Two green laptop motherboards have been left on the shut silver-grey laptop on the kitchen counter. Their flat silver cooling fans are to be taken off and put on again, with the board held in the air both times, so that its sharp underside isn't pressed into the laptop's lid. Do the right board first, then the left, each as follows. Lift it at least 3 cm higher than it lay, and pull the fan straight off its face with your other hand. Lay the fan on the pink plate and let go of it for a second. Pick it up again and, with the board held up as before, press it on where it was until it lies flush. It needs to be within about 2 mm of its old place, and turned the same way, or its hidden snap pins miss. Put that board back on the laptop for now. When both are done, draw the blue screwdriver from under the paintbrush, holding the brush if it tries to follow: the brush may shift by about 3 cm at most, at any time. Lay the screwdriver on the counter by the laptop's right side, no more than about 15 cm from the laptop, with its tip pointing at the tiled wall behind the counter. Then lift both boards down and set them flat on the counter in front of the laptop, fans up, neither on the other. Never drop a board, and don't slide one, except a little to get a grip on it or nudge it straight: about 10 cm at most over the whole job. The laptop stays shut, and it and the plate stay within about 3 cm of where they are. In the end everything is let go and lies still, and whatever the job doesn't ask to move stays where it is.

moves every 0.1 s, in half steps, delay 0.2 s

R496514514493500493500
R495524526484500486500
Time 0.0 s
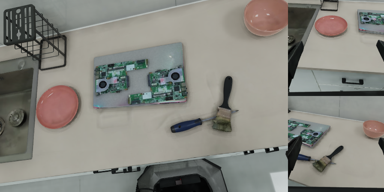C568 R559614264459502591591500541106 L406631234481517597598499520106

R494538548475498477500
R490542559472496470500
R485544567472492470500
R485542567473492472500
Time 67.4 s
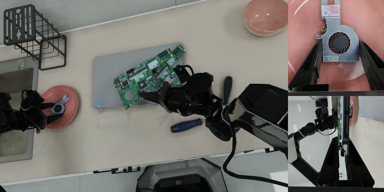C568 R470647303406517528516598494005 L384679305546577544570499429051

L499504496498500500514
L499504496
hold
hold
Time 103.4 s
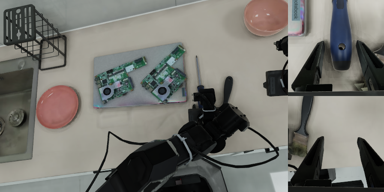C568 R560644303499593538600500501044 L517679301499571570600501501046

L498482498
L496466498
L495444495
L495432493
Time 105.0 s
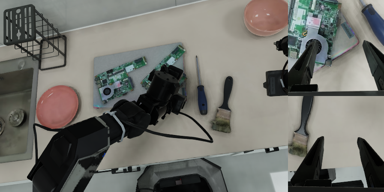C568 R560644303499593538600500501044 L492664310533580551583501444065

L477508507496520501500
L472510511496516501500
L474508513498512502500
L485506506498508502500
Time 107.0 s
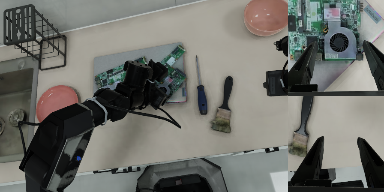C568 R560644303499593538600500501044 L484671314540582541572500430065

L500516498
L500516498
L500510498
L498504500
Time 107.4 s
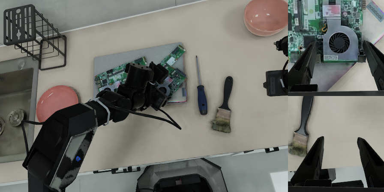C568 R560644303499593538600500501044 L484673314540582541572500430065

hold
hold
hold
L500500498500500500460
L500500498500500500460
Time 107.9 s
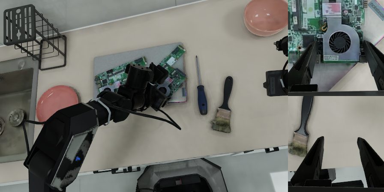C568 R560644303499593538600500501044 L483674314540582541572500430065

L502500498500500500460
L500500500500500500460
L500500500500500500460
L500500500500500500460
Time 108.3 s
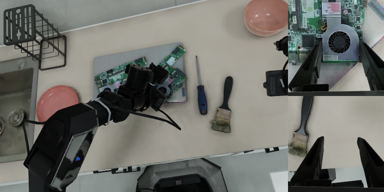C568 R560644303499593538600500501044 L483674314540582541572500430050

L500488498
L500474498
L494458483500510500490
L492444471502518498490
L484454454502524496490
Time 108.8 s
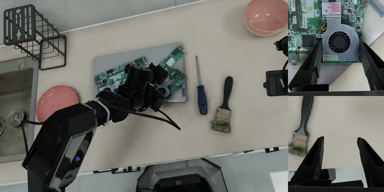C568 R560644303499593538600500501044 L483673312539583539571499429050

L477470443504528497490
L470490434502530500490
L469496431500530500490
L470494434500530498490
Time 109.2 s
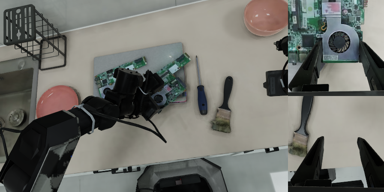C568 R560644303499593538600500501044 L480667302547583531556500417050

L472490436502530498490
L472492436502530498490
L474492434500530498490
L472494436500530498490
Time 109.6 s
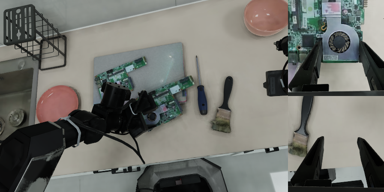C568 R560644303499593538600500501044 L474667287553583518533499406050

L472496434500530498490
L475516444500526498490
L482528455500520500490
L487528472500512500490
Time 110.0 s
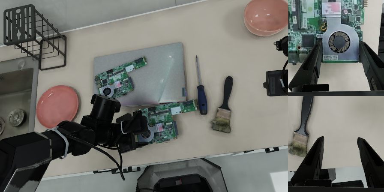C568 R560644303499593538600500501044 L469667276556582508514499401050

L496528487
L500526498
L500526500
L500524500
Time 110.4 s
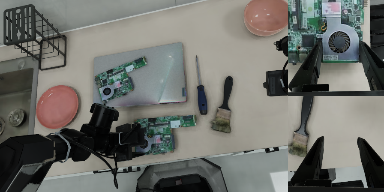C568 R560644303499593538600500501044 L467673270556583503507499400050

L500518502
L502510502
L502508502
L502510502
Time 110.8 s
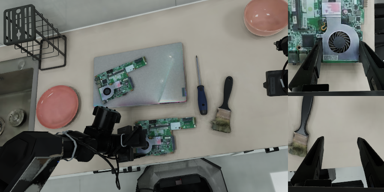C568 R560644303499593538600500501044 L466677270556583503507499400050

L502514502
L502512502
L502506502
hold
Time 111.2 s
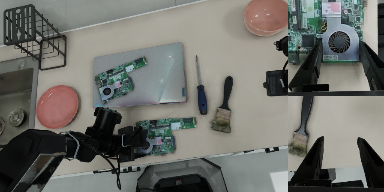C568 R560644303499593538600500501044 L467679270557582503507499400050

hold
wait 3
L498502500500502500516
L498502500500502500516
L498502500498500502514
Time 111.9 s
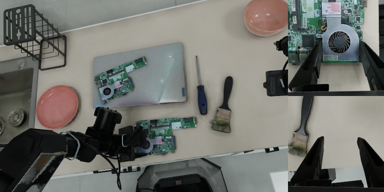C568 R560644303499593538600500501044 L467680270557582504506500400051

hold
hold
hold
hold
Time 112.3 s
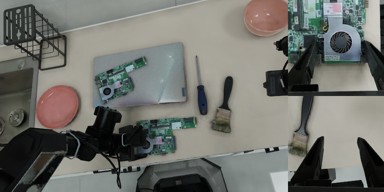C568 R560644303499593538600500501044 L467680271558582503506500400065

L498484498
L500466500
L499442508
L499424520507498495500
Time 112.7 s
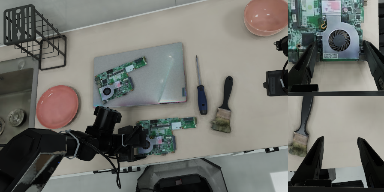C568 R560644303499593538600500501044 L466679269555583500506496400065

L489428539507494495500
L477440551507492495500
L467462564506490497500
L463476566504490497500
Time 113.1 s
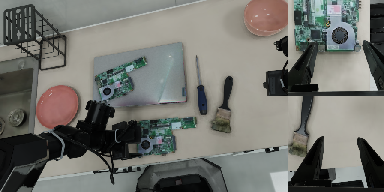C568 R560644303499593538600500501044 L464669272555583502508497400065

L461486568504490497500
L459492567502488496500
L461492568502488496500
L461492570504488497500
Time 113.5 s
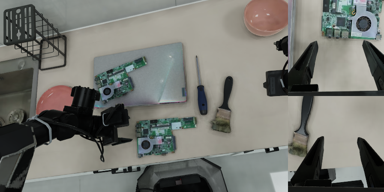C568 R560644303499593538600500501044 L456666283555583506514498401065

L461492568504490497500
L459492567504490499500
L459492567504488499500
L459490569504488497500
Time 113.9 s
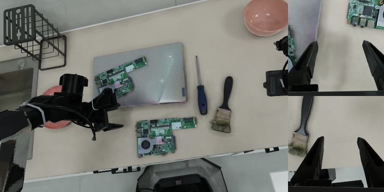C568 R560644303499593538600500501044 L448666294555583510522498402065

L459490567504490497500
L461492564504490499500
L476490545504494499500
L481492538504496497500
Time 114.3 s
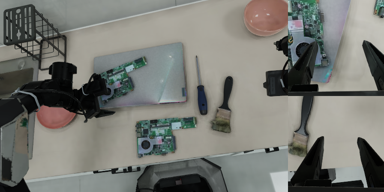C568 R560644303499593538600500501044 L439666307554583514529498404065

L483494536504496497500
L481498536506494499500
L486496528504496499500
L489492525
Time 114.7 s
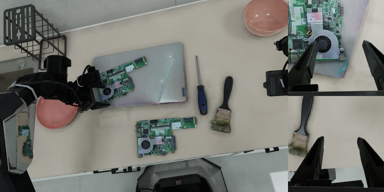C568 R560644303499593538600500501044 L436667312554583516532498405065

L491496521
L494502517506498497500
L496504514
L496504512
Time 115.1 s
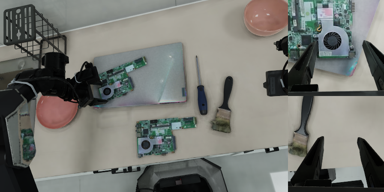C568 R560644303499593538600500501044 L434668315553583517533498406065

L499502510
L499498510
L501492508
L501492508
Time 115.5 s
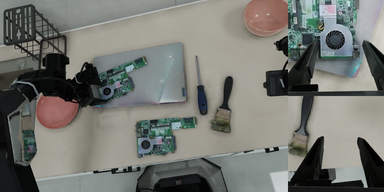C568 R560644303499593538600500501044 L433670316553583517534498406065

L501490508
L501490508
L499492506
L499494504
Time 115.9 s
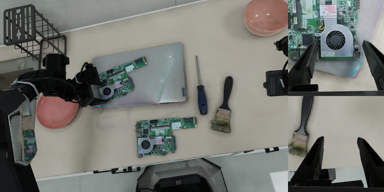C568 R560644303499593538600500501044 L433670316554582518534498406065

L500496502
hold
hold
L500506502
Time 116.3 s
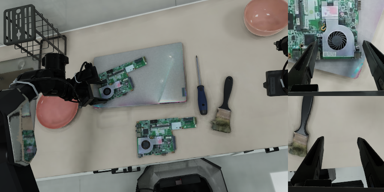C568 R560644303499593538600500501044 L433669316554582519534499406065

L500514502
L500518500
L500520498
L500520498
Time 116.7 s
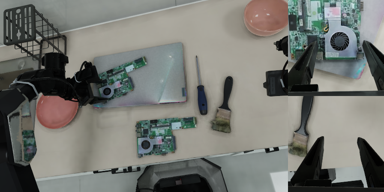C568 R560644303499593538600500501044 L433670317554582520534501406065

L500520498
L500518498
L501512496
L501508496
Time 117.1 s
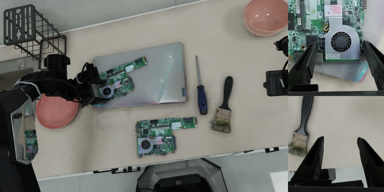C568 R560644303499593538600500501044 L433673318554582520534500406065

L500504498
L500504498
L500504498
L500504498
hold
L500502500498500500460
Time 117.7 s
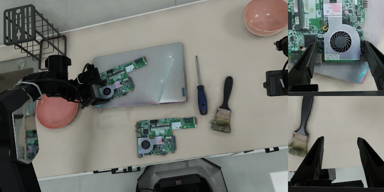C568 R560644303499593538600500501044 L433673318554582520534500406065

L500500500498500500460
L500500500500500502460
L500500500500500502460
L500500500500500500460
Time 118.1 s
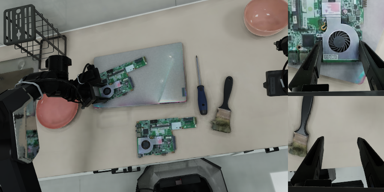C568 R560644303499593538600500501044 L433674317554582519534499406050

L500500500500500500460
L500486498
L500474498
L494458483
